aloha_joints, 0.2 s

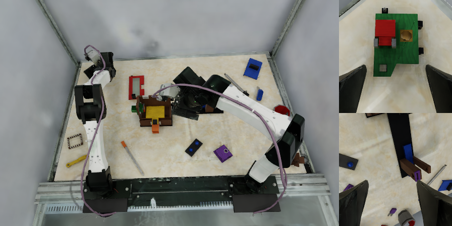R joints 51 91 93 -63 10 -32, 269 -58 233, 43 28 -86, 89 -25 37, 75. L joints 2 142 112 -13 -37 -31, 611 414 40, 57 62 -53, 74 -67 2, 90. Camera -194 7 963, 51 2 -86, -2 -100 -4
[0.027, 2.484, 1.961, -0.226, -0.646, -0.534, 1.00, 0.884, 1.580, 1.617, -1.095, 0.170, -0.558, 0.83]

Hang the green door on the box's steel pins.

[0.043, 2.507, 1.992, -0.209, -0.623, -0.508, 0.99, 0.884, 1.580, 1.617, -1.095, 0.170, -0.558, 0.83]
